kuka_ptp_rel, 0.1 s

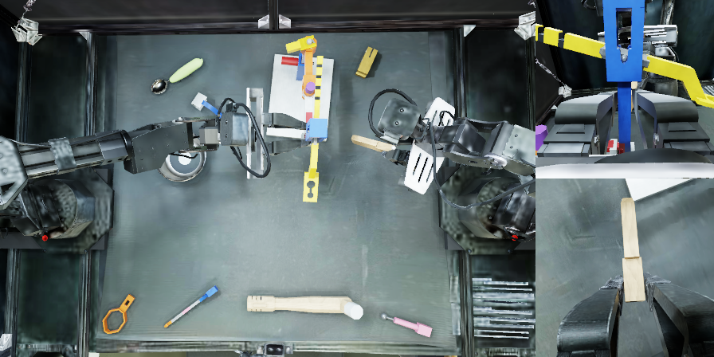R joints -26 -31 42 5 53 -4, 108 -211 183, 14 41 -90, 92 -39 -4, 13. L joints 22 10 30 -148 45 160, 125 -64 238, -1 -100 1, -100 1 -8, 12. Camera 1 -7 855, 8 2 -100, 0 -100 -2

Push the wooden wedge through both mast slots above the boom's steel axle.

R: PTP_REL {A1 -1.74, A2 -0.67, A3 -1.30, A4 3.37, A5 0.66, A6 -6.20}
R: GRIP(0.0)
L: GRIP(0.0)
